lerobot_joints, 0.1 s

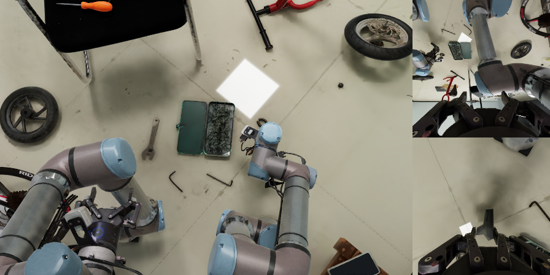R joints 77 -98 139 -130 -90 -40, 358 -255 62, -1 0 -100, -46 89 0, 46. L joints -73 -114 62 15 -82 -165, 130 166 623, 80 10 -59, -5 99 11, 88. Camera 113 -105 1439, 20 6 -98, 8 -100 -4
{"right_j1.pos": 76.5, "right_j2.pos": -98.1, "right_j3.pos": 138.6, "right_j4.pos": -130.0, "right_j5.pos": -90.4, "right_j6.pos": -40.4, "right_grip.pos": 53, "left_j1.pos": -72.9, "left_j2.pos": -114.2, "left_j3.pos": 62.3, "left_j4.pos": 15.1, "left_j5.pos": -82.3, "left_j6.pos": -165.5, "left_grip.pos": 100}

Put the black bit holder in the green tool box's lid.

{"right_j1.pos": 77.8, "right_j2.pos": -97.4, "right_j3.pos": 137.9, "right_j4.pos": -129.9, "right_j5.pos": -90.4, "right_j6.pos": -38.2, "right_grip.pos": 7, "left_j1.pos": -72.9, "left_j2.pos": -114.2, "left_j3.pos": 62.3, "left_j4.pos": 15.1, "left_j5.pos": -82.3, "left_j6.pos": -165.5, "left_grip.pos": 100}
